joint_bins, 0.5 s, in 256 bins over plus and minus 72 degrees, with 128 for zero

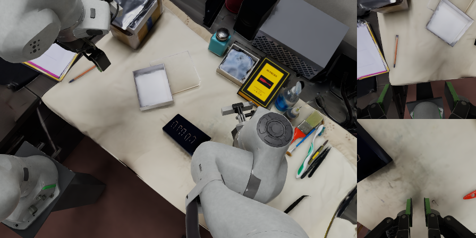R joints 8 -3 8 -155 2 151 -32, 384 -189 83, -2 1 -100, 73 -69 -2, 23. L joints -8 -29 3 -152 1 122 5, 371 268 242, 0 0 -100, -18 -98 0, 87. Camera 212 -93 997, 18 11 -98, 52 -85 0

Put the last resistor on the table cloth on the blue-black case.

130 139 121 127 126 141 84 68 128 128 128 128 128 128 128 255
